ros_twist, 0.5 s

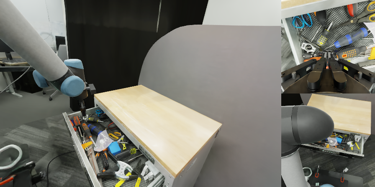R 458 269 -28, 6 0 -100, -18 -98 -1, 1. Camera 316 -367 383, 61 68 -40, 77 -63 9

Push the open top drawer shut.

twist: {linear: {x: -0.202, y: -0.074, z: 0.013}, angular: {x: -0.05, y: -0.30, z: 0.31}}
gripper: {position: 0.000}
